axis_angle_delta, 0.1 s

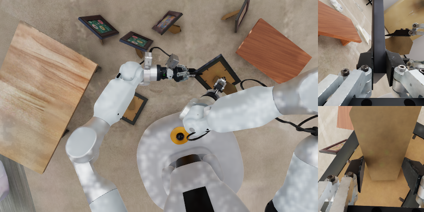R 314 -245 323, 19 -57 -80, -64 54 -54, 46. L 382 -168 326, -31 -94 -10, -58 10 81, 14. Camera 467 -19 1162, -20 8 -98, -31 -95 -1

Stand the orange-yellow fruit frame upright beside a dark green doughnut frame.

right position: -0.1 0.3 0.2; rotation: -0.38 -0.69 -0.62 0.1; gripper: 0.2
left position: 0.0 0.0 0.0; gripper: 0.0
